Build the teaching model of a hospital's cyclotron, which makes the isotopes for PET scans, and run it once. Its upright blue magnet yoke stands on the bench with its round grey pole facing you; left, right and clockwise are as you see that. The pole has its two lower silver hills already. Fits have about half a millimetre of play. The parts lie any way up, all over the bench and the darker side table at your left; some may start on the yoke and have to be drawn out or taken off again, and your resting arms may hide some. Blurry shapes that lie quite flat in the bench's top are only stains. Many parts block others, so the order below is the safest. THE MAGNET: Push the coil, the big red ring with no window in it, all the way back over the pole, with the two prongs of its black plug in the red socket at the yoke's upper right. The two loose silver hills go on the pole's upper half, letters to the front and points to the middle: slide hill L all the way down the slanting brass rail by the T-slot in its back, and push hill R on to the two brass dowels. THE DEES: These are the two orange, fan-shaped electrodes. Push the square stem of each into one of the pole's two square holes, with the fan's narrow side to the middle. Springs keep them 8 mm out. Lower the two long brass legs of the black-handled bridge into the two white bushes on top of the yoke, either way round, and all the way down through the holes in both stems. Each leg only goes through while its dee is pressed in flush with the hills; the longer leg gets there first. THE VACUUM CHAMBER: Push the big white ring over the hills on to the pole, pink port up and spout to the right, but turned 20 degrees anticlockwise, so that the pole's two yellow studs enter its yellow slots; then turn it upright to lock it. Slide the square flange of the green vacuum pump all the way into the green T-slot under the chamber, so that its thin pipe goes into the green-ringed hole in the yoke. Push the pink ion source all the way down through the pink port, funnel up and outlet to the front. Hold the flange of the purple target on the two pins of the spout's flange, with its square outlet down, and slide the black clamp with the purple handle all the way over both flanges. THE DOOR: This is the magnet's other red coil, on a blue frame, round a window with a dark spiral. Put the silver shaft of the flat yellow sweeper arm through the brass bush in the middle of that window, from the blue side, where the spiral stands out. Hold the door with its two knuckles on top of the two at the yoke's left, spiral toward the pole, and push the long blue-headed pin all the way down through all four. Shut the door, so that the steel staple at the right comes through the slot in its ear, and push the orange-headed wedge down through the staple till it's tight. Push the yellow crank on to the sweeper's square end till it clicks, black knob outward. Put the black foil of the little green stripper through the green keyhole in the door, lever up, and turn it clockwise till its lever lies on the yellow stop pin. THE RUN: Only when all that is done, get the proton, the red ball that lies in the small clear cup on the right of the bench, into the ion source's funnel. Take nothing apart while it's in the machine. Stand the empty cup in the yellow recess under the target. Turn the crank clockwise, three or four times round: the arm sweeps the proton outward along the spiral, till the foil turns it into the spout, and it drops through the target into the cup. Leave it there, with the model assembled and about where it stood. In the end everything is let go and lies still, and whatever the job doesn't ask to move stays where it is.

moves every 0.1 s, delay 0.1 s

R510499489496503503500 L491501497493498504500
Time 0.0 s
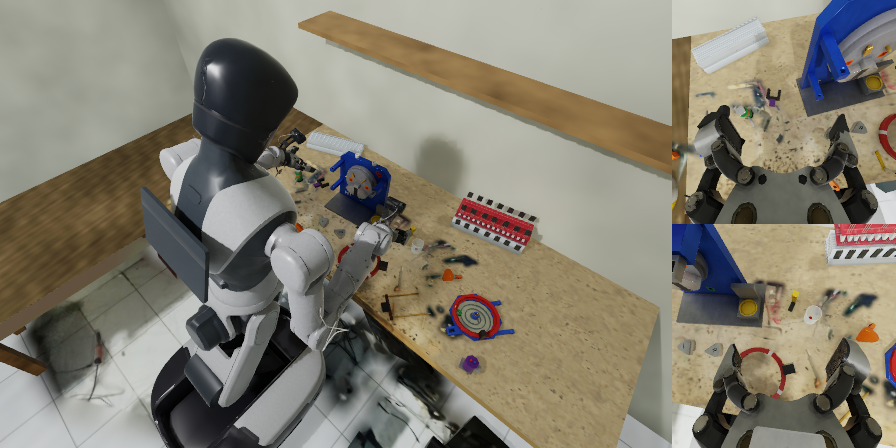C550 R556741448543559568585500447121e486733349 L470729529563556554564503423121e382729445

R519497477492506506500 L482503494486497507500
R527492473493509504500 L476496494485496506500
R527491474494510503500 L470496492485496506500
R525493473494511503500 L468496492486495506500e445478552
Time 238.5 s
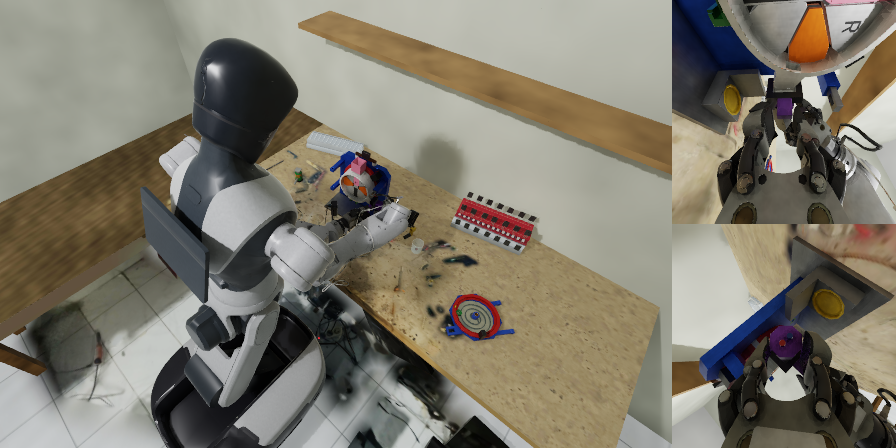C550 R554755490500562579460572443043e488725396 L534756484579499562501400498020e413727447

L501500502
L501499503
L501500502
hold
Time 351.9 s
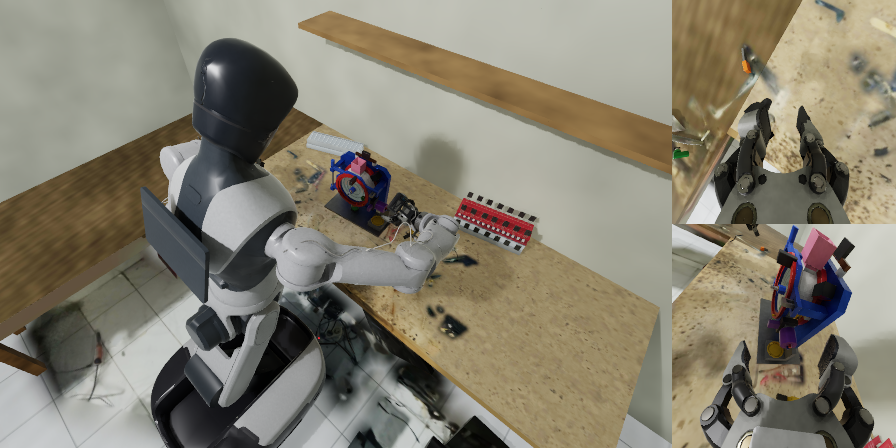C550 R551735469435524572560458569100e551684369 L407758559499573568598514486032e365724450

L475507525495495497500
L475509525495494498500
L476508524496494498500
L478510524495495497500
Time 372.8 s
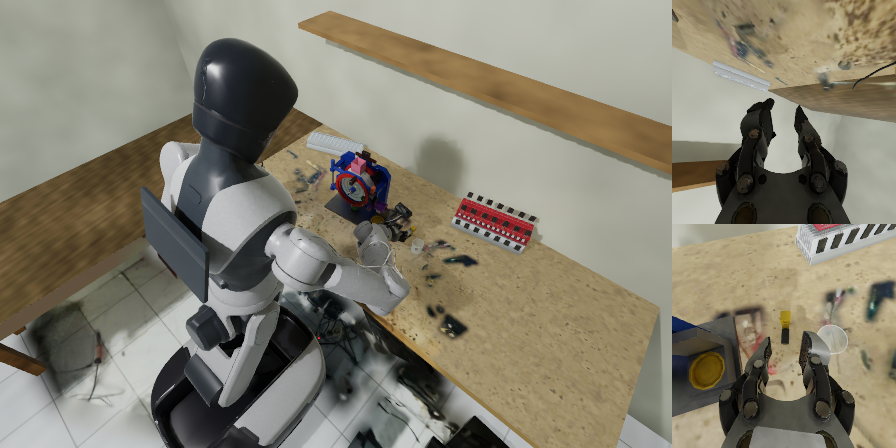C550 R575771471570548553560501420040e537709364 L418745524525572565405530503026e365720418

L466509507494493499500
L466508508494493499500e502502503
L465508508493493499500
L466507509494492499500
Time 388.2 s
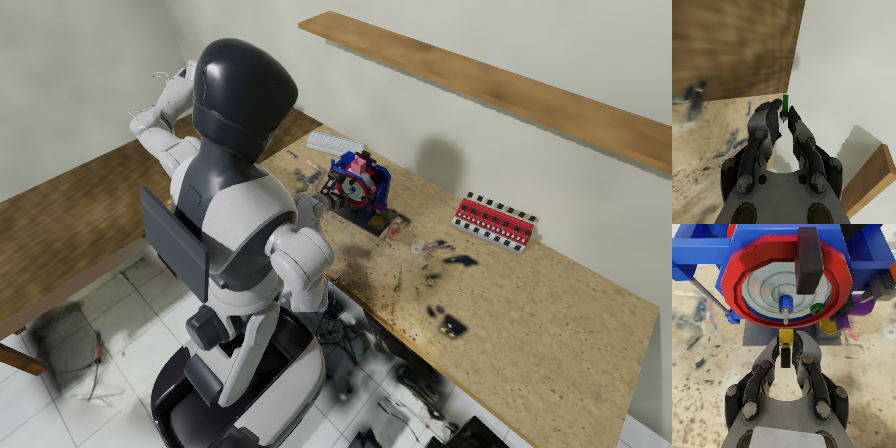C550 R509747495553548570581498441017e481733374 L379699615522566572529425560008e344669494

L537516498507514505493e504511501
L545517495508517506493e504512501
L554523488508521507493e505514501
L562526482508525507493e506515501
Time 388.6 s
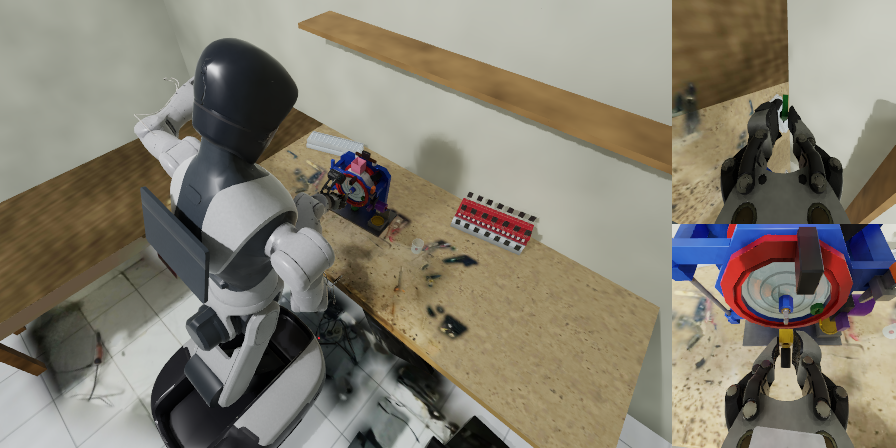C550 R509747495553548570581498441017e481733374 L394705614533560573547423542008e346673495

L570529472508528508493e508516501
L575532462509532508493e508517501
L579537449508536509493e510517501
L577542436507538511493e511517501
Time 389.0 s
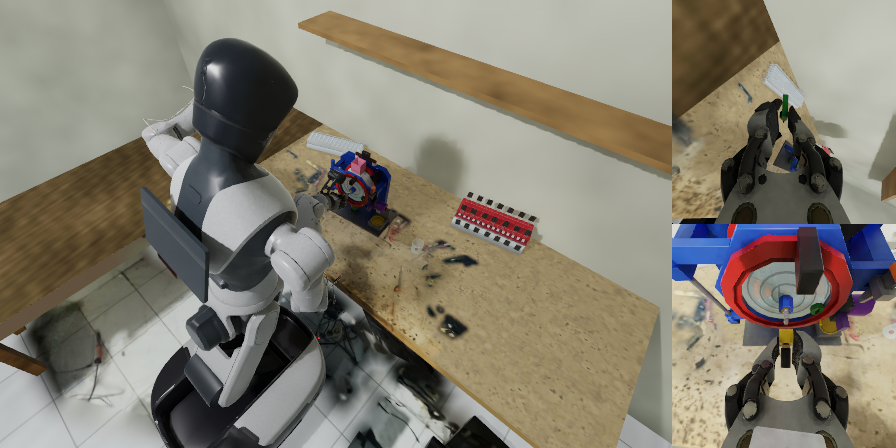C550 R509747495553548570581498441017e481733374 L423717602556556561568427506008e349680495

L575543424507541511493e512517501
L568547413506543512493e513517501
L557549406507545514493e514517501
L544549402507546515493e515517501
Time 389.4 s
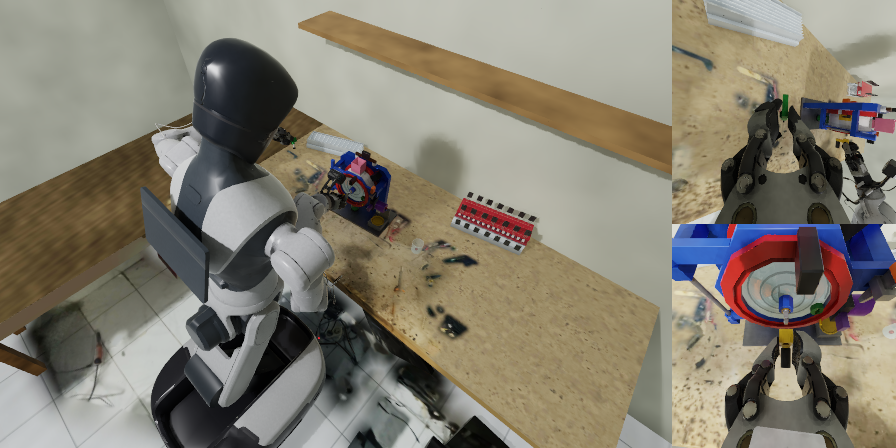C550 R509747495553548570581498441017e481733374 L452736570572564526568442454008e354687496

L530549403507546515493e515516501
L516547408509546516493e516514501
L504545416510545516493e516513501
L495540427511543516493e516513501
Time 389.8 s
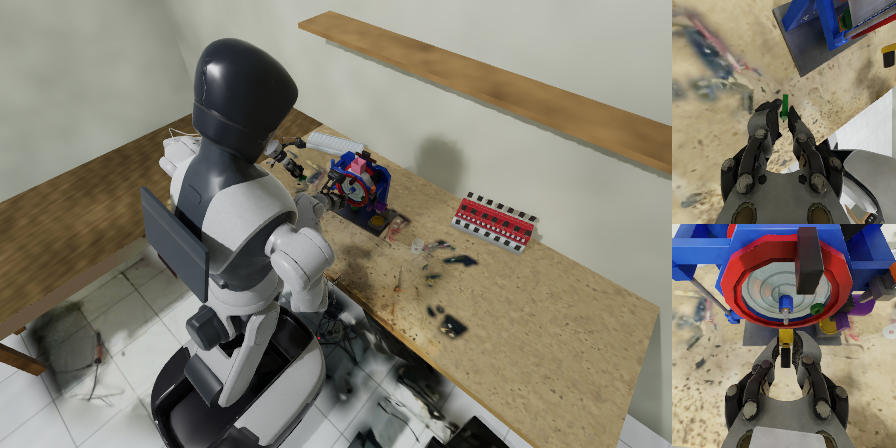C550 R509747495553548570581498441017e481733374 L461757531559580489532464412008e360693496

L487536440512541516493e516512500
L484530453513539515493e515510501
L484525466514536513493e514509501
L485519477514533512493e513508500
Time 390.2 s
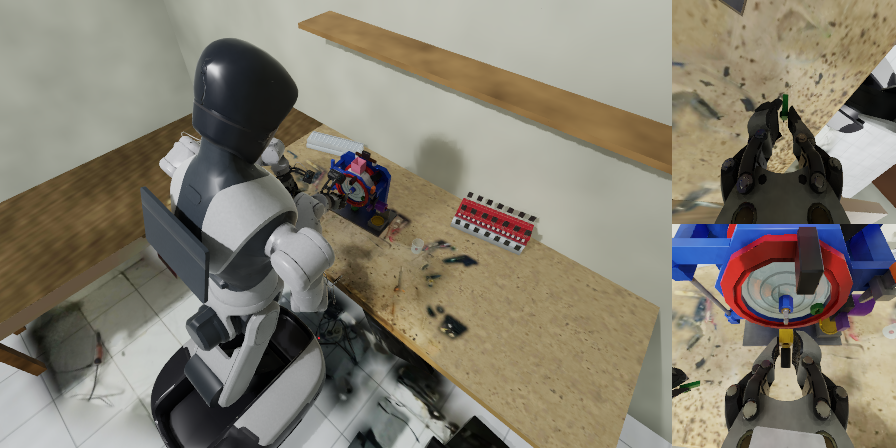C550 R509747495553548570581498441017e481733374 L455772509527594480481485403008e367697497

L487514486513529511493e513507500
L492509493513525508493e511506500
L495505498511521506493e509504500
L497503499509517506493e508504500
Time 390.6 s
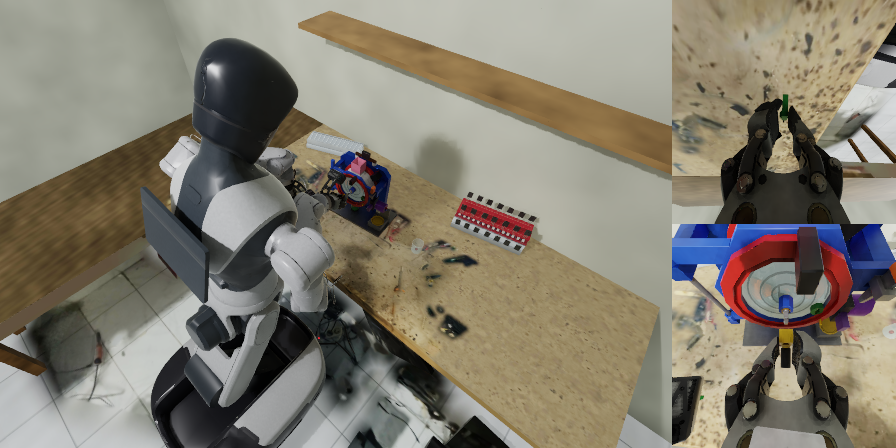C550 R509747495553548570581498441017e481733374 L450777505506600493445497417008e371700497

L499501500507512504493e507503500
L501500499504507501493e503501500
Le501500500
hold
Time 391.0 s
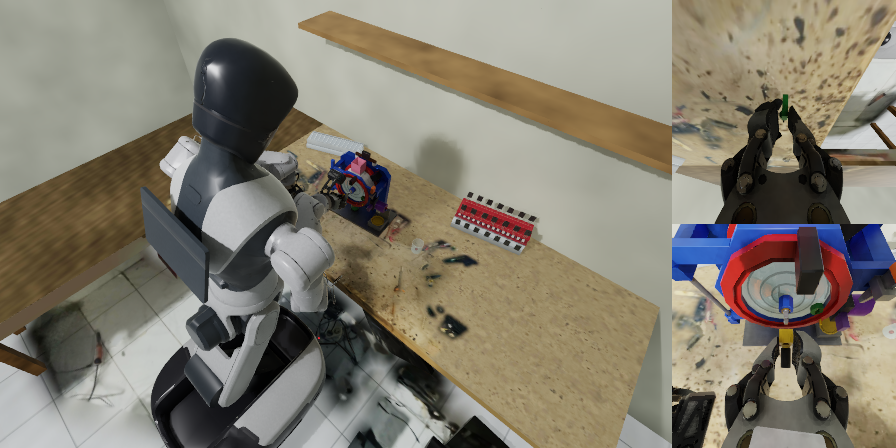C550 R509747495553548570581498441017e481733374 L450778505500600501433501425008e373701497

hold
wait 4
L501502500499498500493
L501504500499496499493
L501505500499495498493
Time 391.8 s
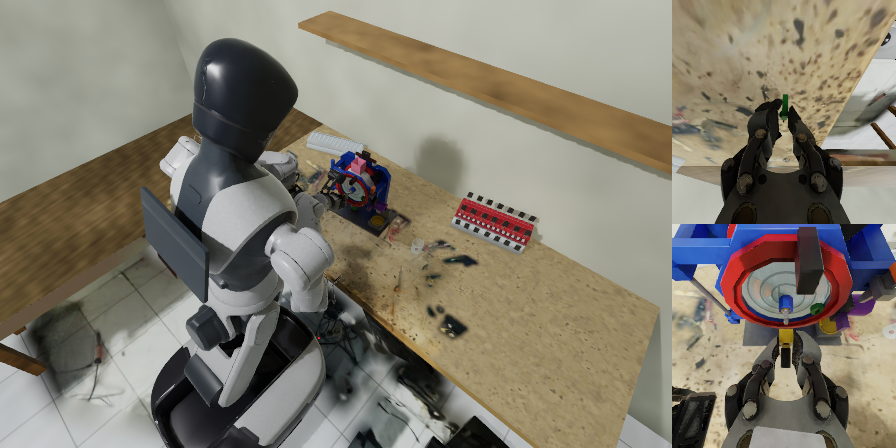C550 R509747495553548570581498441017e481733374 L450778505501600501434501425008e373701497

L500506500498496499493e500489509
L499507500499497500493e501486511
L498505504
L499503501
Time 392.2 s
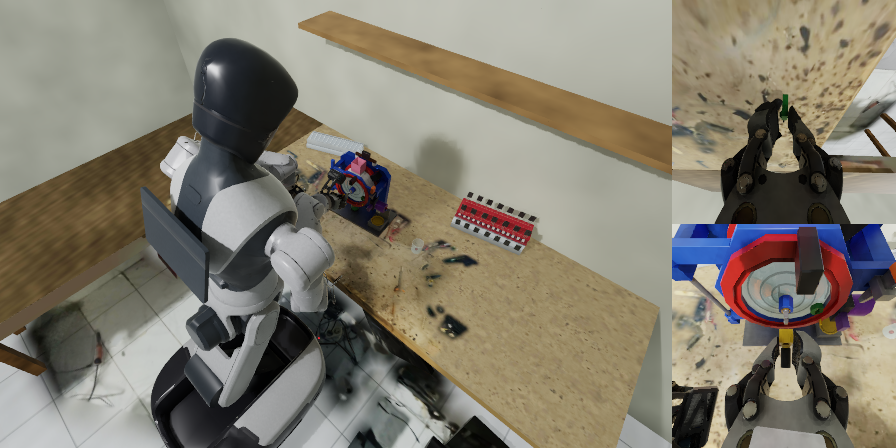C550 R509747495553548570581498441017e481733374 L451780505503600499438501422008e374698499

hold
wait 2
L499501501500499500516
L499501501500499500516
L499500500500499500513
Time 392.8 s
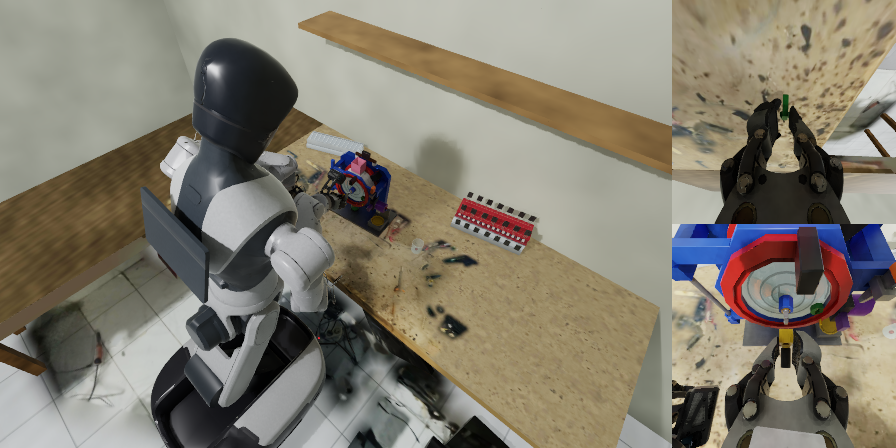C550 R509747495553548570581498441017e481733374 L450781505503600500438501422015e374698499

L500500500
hold
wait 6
L499486500
L499472500
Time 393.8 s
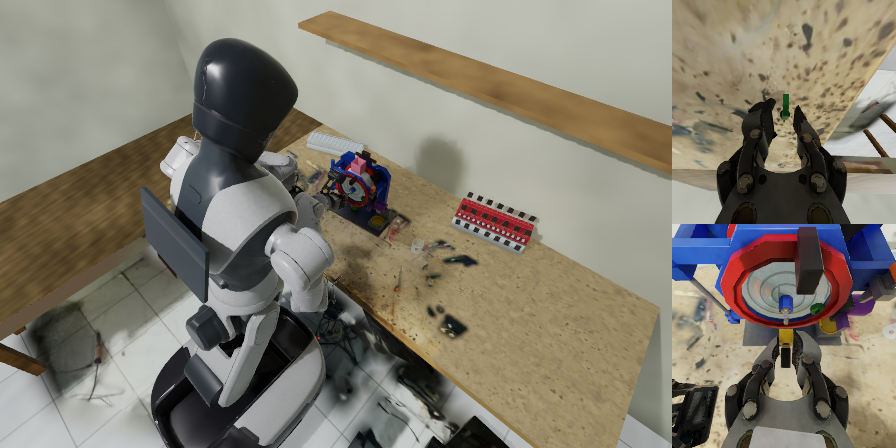C550 R509747495553548570581498441017e481733374 L450780505502600499439501421023e373697499

L502464504499499497508
L503463505498498495508e489472512
L506465509496495491521e486470511
L510467511494492488517
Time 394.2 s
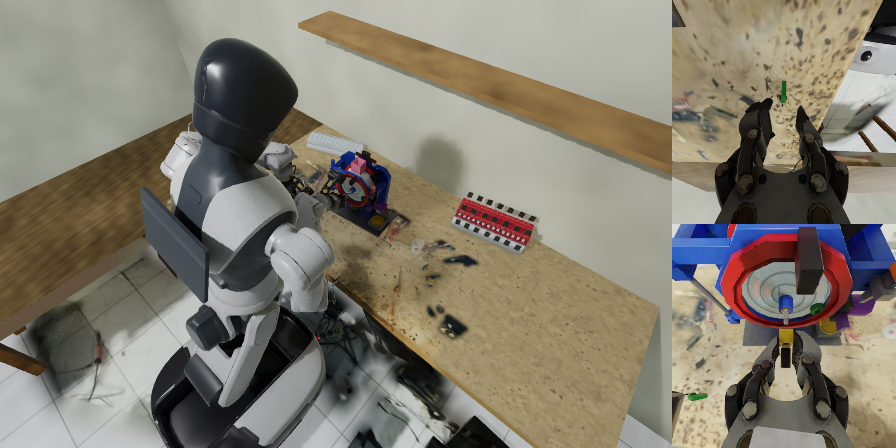C550 R509747495553548570581498441017e481733374 L451767505508600495441500419033e369690502

L513469514493490487518
L516470515493491487510
L517472516492491487522
L518473517492491487518
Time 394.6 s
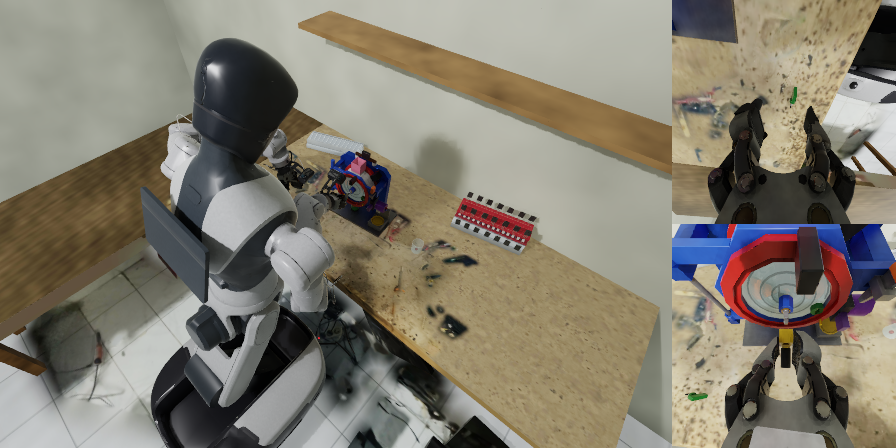C550 R509747495553548570581498441017e481733374 L456754509527595486452501412057e364684503

L519475518492490487526
L519476518492490486518
L518478518492490487518
L517480517492490487510
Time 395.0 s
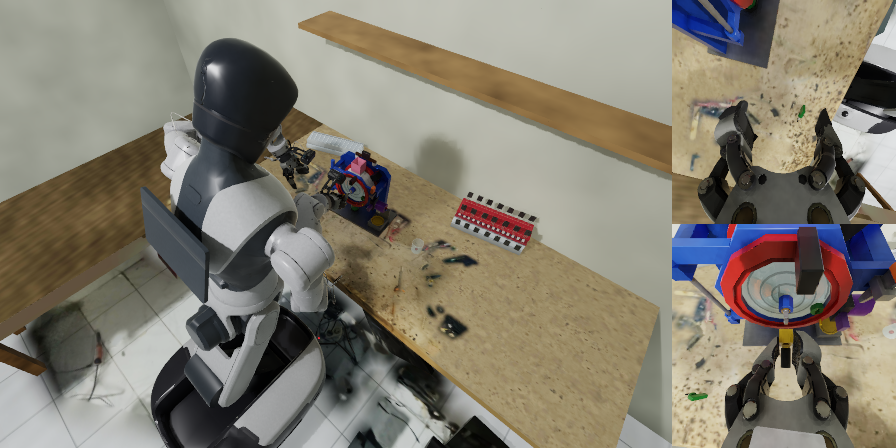C550 R509747495553548570581498441017e481733374 L464744516548585480465497406087e361681503

L518481516491490486510
L517482516491490487506
L516484515492490487500
L517485513491491487500
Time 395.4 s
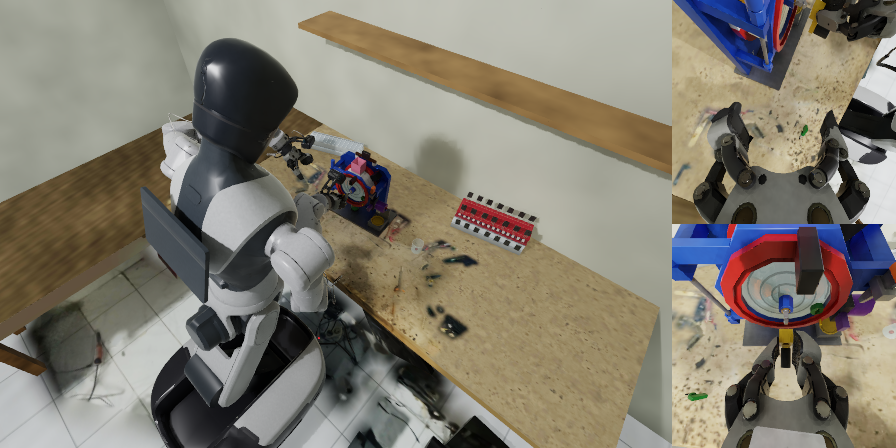C550 R509747495553548570581498441017e481733374 L472736522568570478478491403099e360682502

L512490510491491487500
L510492508491490487500
L503499504495494493500
L499501502
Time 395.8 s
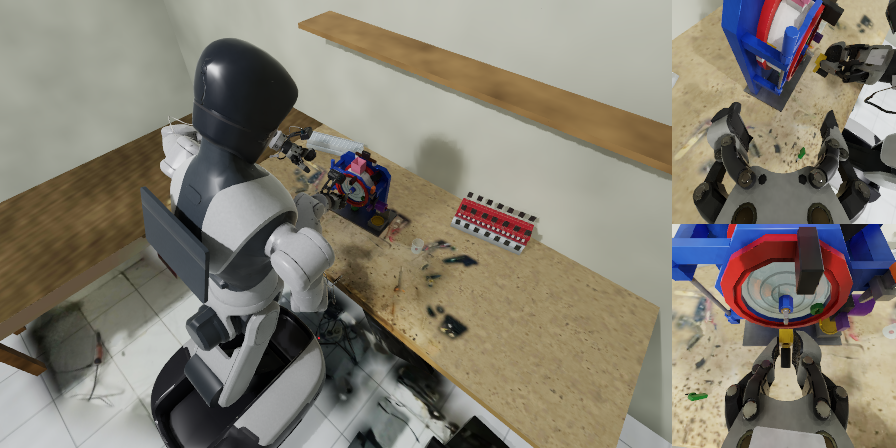C550 R509747495553548570581498441017e481733374 L477731526582554480488482402099e359684501

hold
hold
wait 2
R502500502501499502490
R504501504501498502490
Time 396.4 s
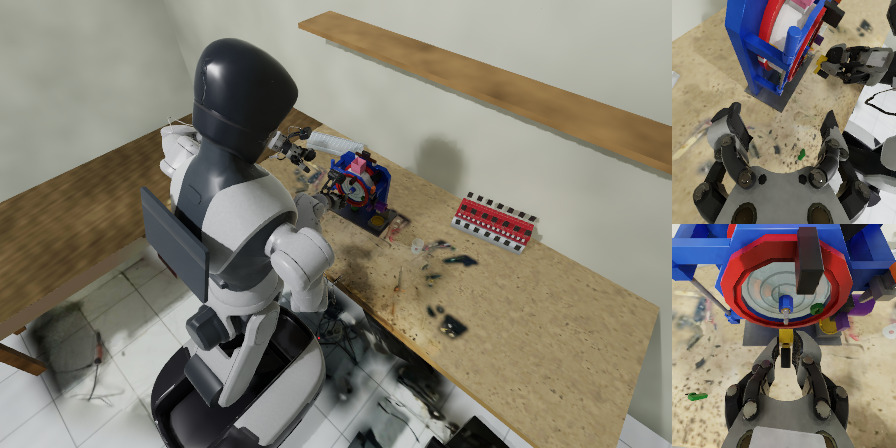C550 R509747495552548570581499441017e482733374 L477732526582553480489482402099e359684500

R507500504501498502490
R506500503
R504499501
hold
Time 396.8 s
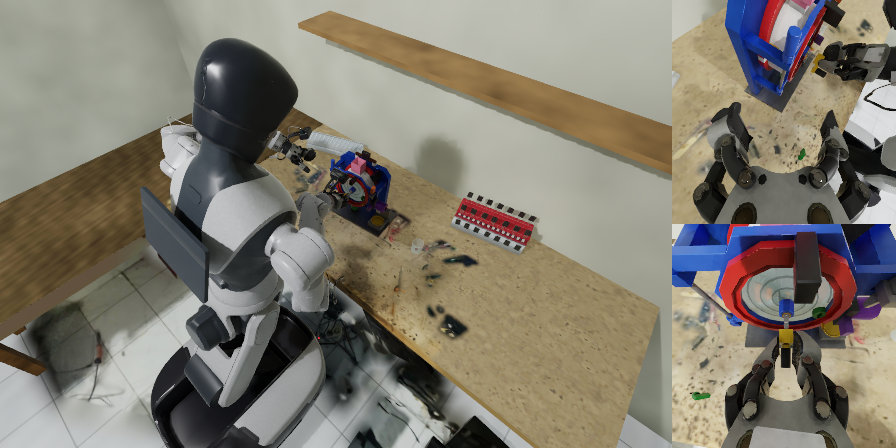C550 R511747497549549572582501443017e483733374 L477732526582553481489482402099e359684500

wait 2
R502501502
R503501503
R503500504
R503499504
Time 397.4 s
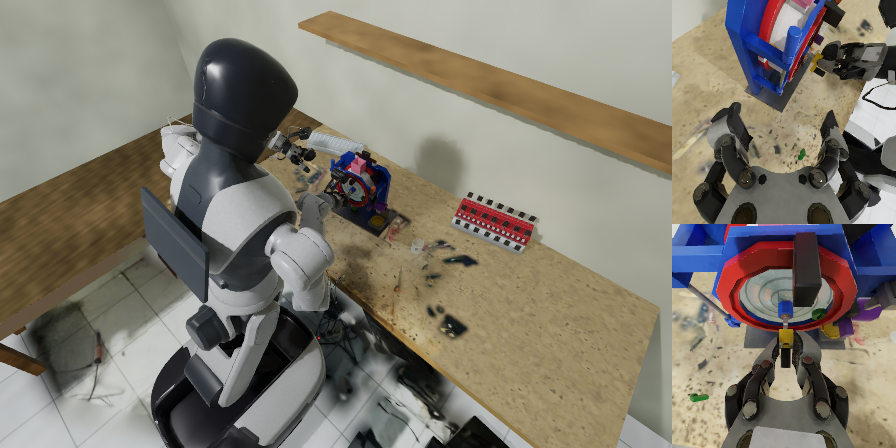C550 R511747497549549572582501443017e483733375 L477732526582553481489482402099e359684500

R503499503
R503500503
R502500502
hold
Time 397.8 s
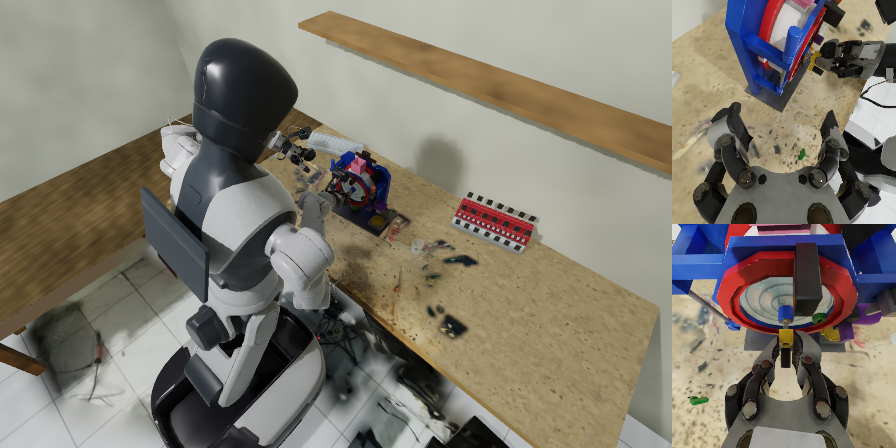C550 R512747499549548572582501443017e483733376 L477732526582553481489482402099e359684500

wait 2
R502500503
R504500505
R504500505
R503500503
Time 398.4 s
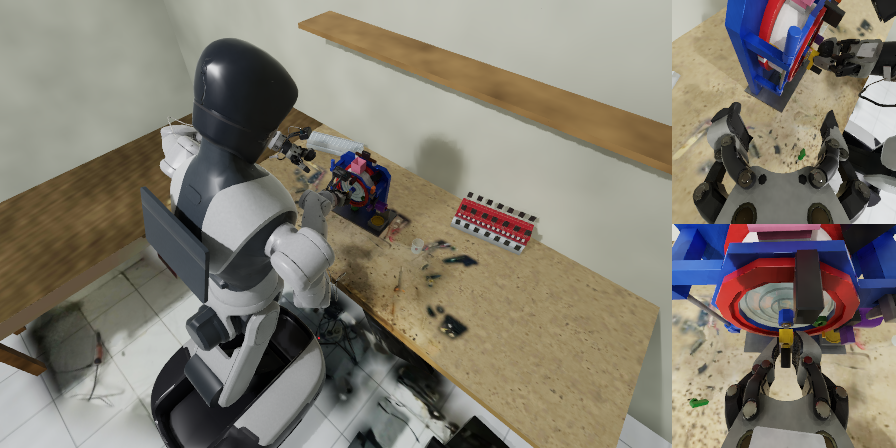C550 R513747500549549572582501443017e484733377 L477732526582553480489482402099e359684500

R504500504
R505500505
R503500503
R502500502
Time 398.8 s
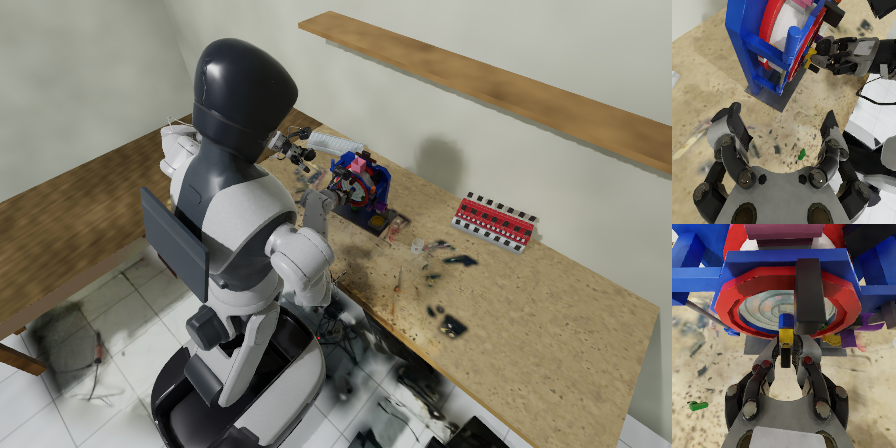C550 R514747501549549572582501443017e484732378 L477732526582553480489482402099e359684500

R503500502
R503500502
R503500502
R503500502
R503500502
R503500501
R503500501
R503500502
R503500502
R503500501
R503500501
R503500502
R502500501
R501501500
R501500500500500500514
R501500500500500500511
R501500500500500500508
hold
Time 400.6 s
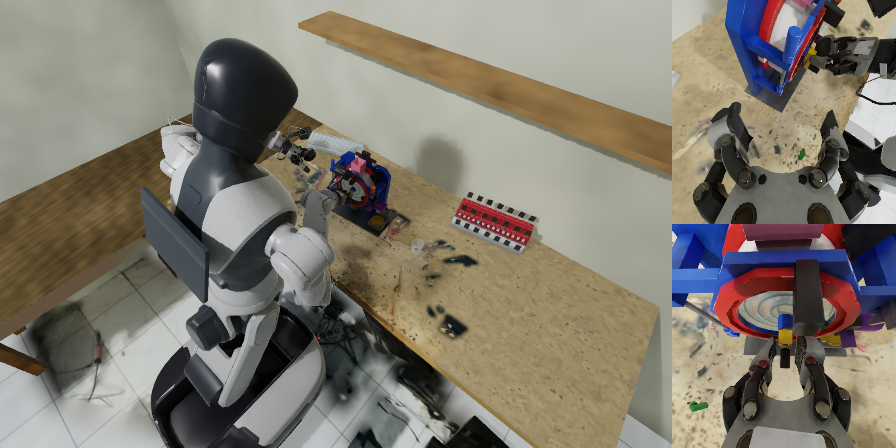C550 R514747501549549572582502443027e484732378 L477732526582553480489482402099e359684500

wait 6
R493493490
R486486480
R480483476501496500500
R479484475500493500500
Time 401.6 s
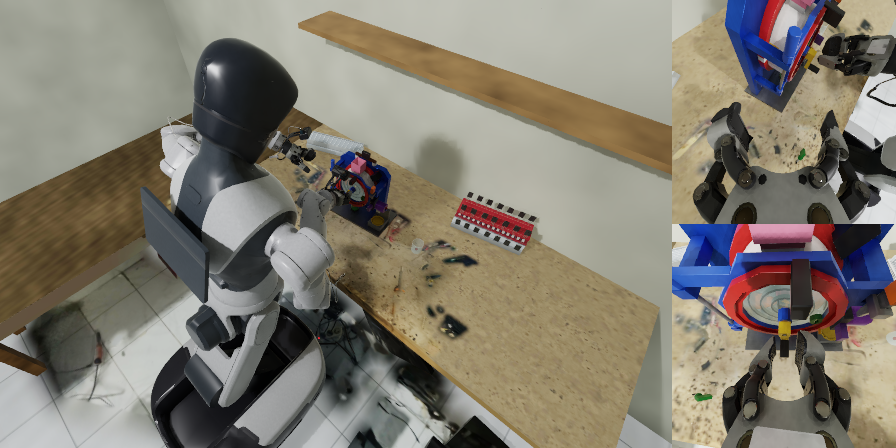C550 R511743496548549573583502444027e484733374 L477732526582553480489482402099e359684500

R478492479500487500500
R476497484501482500500
R478505486500482499500
R478509490500482499500
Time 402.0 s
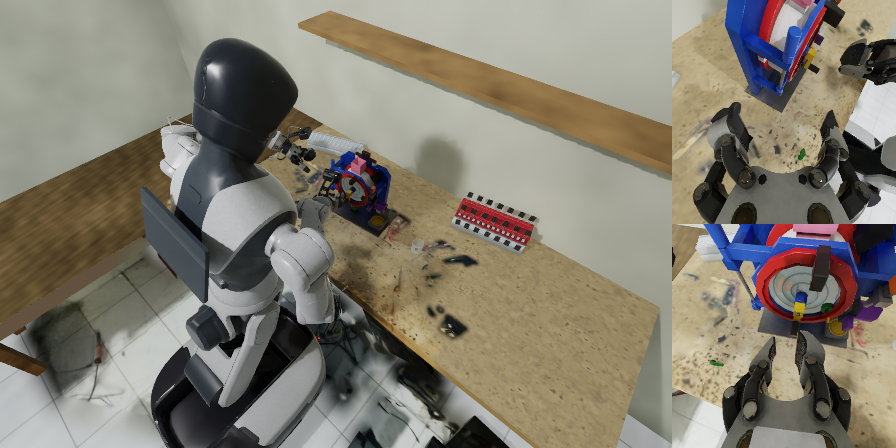C550 R501740489532548582593502462027e488734364 L477732526582553480489482402099e359684500

R478514493499481499500
R479515494499481499500e523496483
R480516497500482499500e523495488
R479518499500482499500
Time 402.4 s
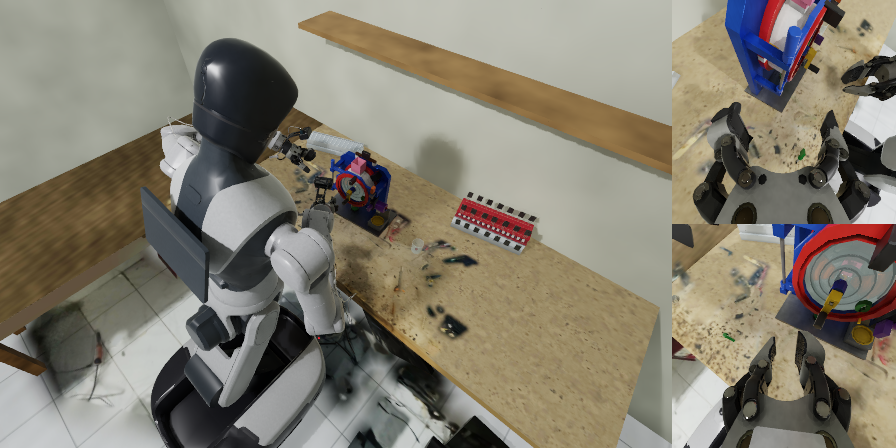C550 R491745486508548587599502490027e495733356 L477732526582553480489482402099e359684500

R478522500499482499500
R478522502500481499500
R478523504500481499500
R479524504499482498500
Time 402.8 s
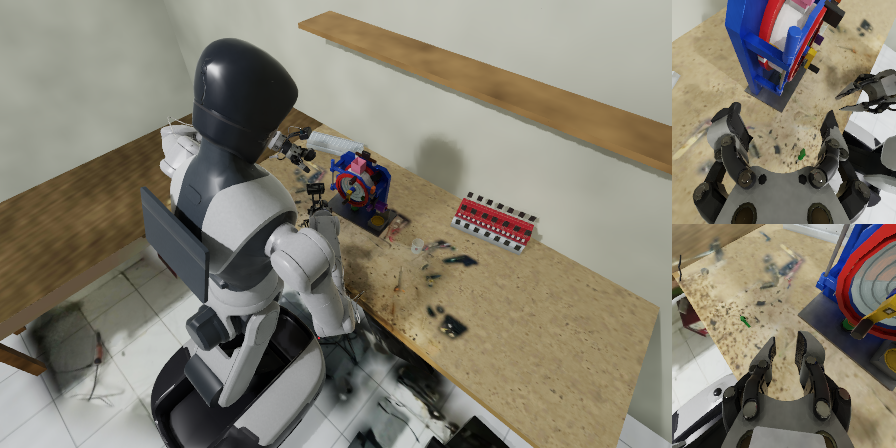C550 R481753486483547587598501519027e501732356 L477732526582553480489482402099e359684500

R477524506499482499500
R477524507500481499500
R477524510500481499500e515494525
R477524511500482499500
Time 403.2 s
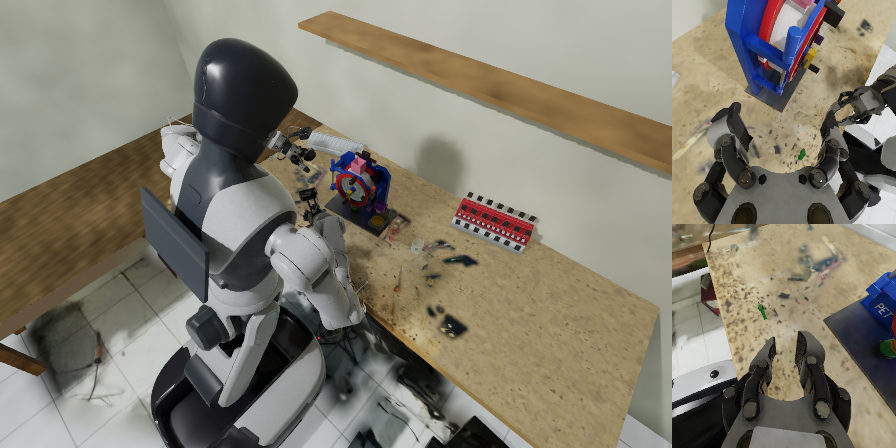C550 R471762488460547579589500545027e506730362 L477732526582553480489482402099e359684500

R487514507500490499500
R488512507499492499500
R484513509500489500500
R485514509500489500500
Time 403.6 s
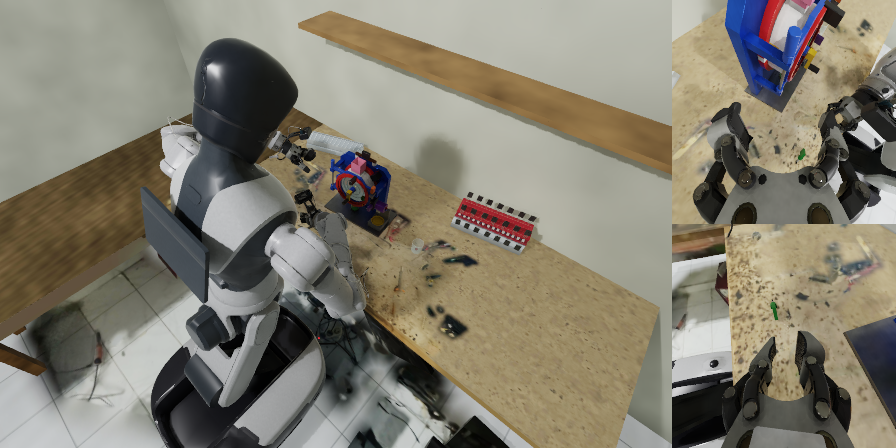C550 R464769491447548570580500561027e509729370 L477732526582553480489482402099e359684500

R492508506500494499500
R493506506500496499500
R491506505500494500500
R491507505500494500500
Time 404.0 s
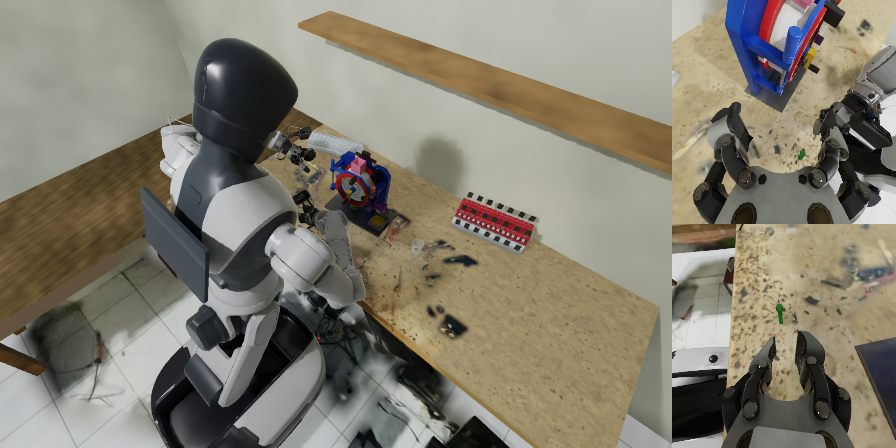C550 R461772493440548565573500568027e509727377 L477732526582553480489482402099e359684500

R493505505500496499500
R493504504500497499500
R493504504500497500500
R494505504500496500500
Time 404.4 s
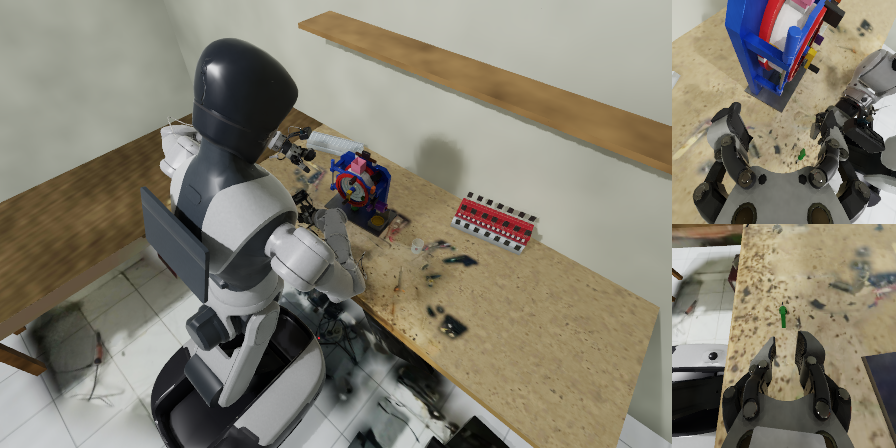C550 R459774495437548561569499572027e509726382 L477732526582553480489482402099e359684500

R494504504500496500500e503494512
R496503502
R498502501
hold
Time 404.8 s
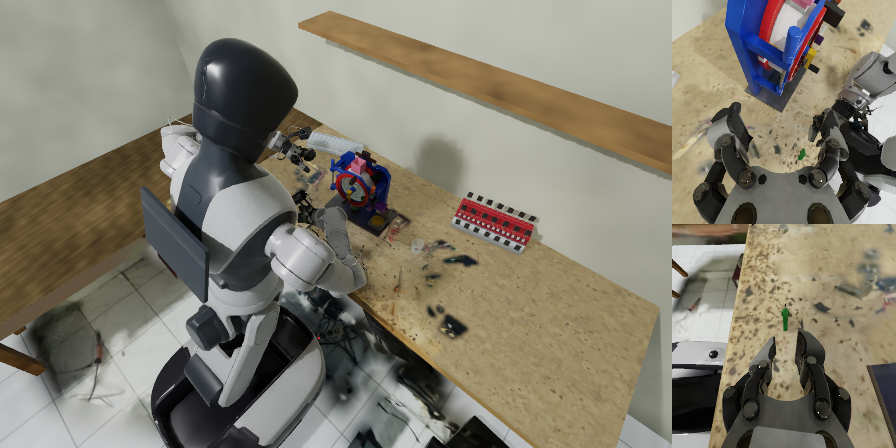C550 R457776495434547558566500575027e509725385 L477732526582553480489482402099e359684500

hold
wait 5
R494504505
R489508510
R491505506
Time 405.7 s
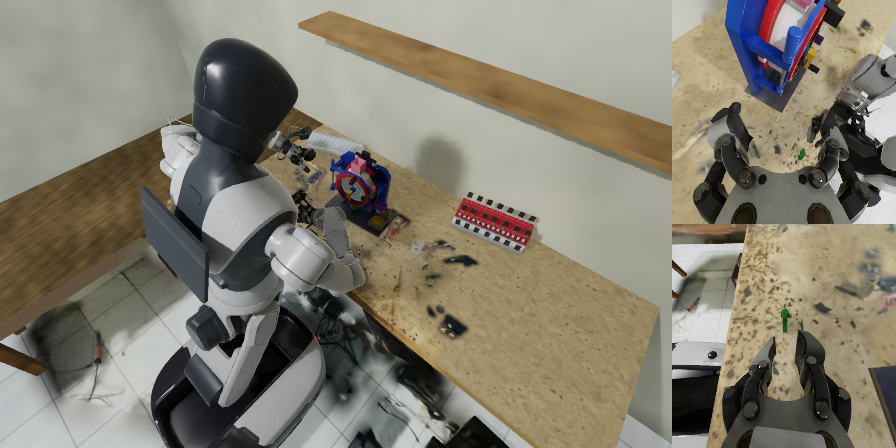C550 R456777497434548559566499575027e508725387 L477732526582553480489482402099e359684500

R492505506
R492506507
R490506507
R494503505
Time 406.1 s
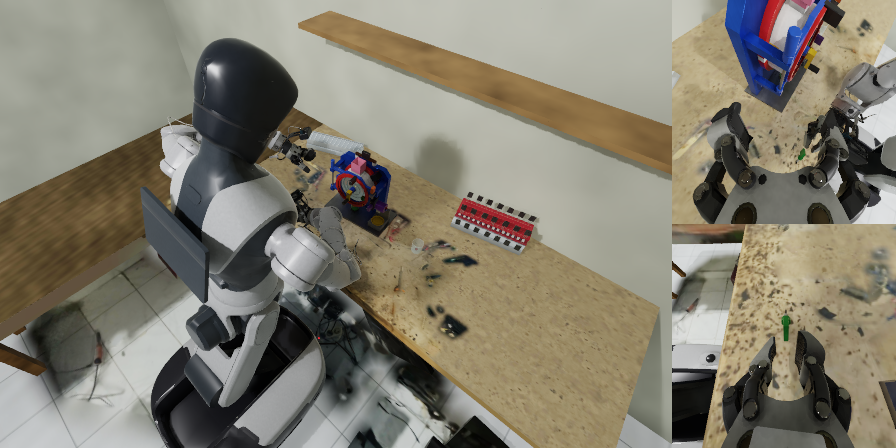C550 R452779500434548559566499575027e505724390 L477732526582553480489482402099e359684500

R496503504
R496503504
R495503504
R495503504
